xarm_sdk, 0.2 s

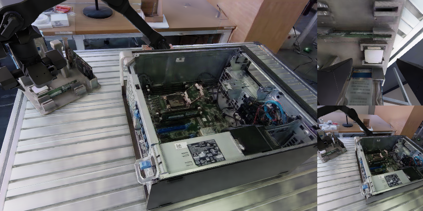R 351 -305 58, -15 -23 -96, 89 -46 -3, 86. Camera 719 168 504, -68 -12 -72, -29 95 11
arm.set_servo_cartesian([351.2, -305.3, 57.7, -178.2, 15.8, 63.2])
arm.set_gripper_position(848)

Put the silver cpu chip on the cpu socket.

arm.set_servo_cartesian([349.9, -307.9, 47.3, -178.3, 15.8, 63.1])
arm.set_gripper_position(512)
